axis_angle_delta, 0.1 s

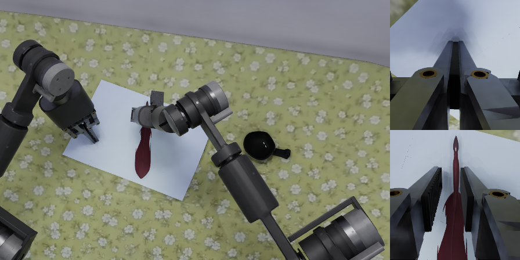R 589 143 31, 38 31 -87, 17 -95 -26, 17. L 524 256 17, -1 -18 -98, 66 -74 13, 0. Camera 69 -65 1197, 40 7 -91, 18 -98 0

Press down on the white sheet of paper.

right position: -0.3 0.1 0.0; rotation: 0.21 0.98 0.01 0.4; gripper: 2.1
left rotation: -0.67 0.54 -0.51 0.1
